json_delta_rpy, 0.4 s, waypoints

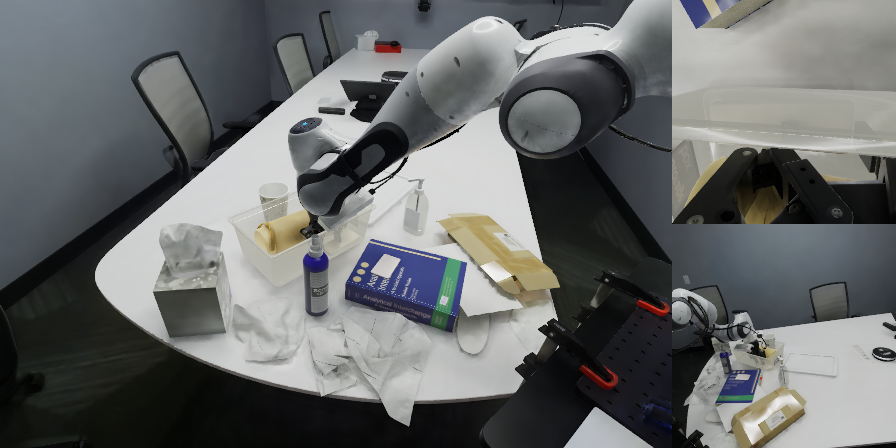R 728 108 18, 1 -20 -98, -4 98 -20, 51. Camera 133 578 614, 63 -52 -57, -62 -78 2

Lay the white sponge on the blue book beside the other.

{"arm": {"position": {"x": 0.5, "y": -19.7, "z": 1.8}}}
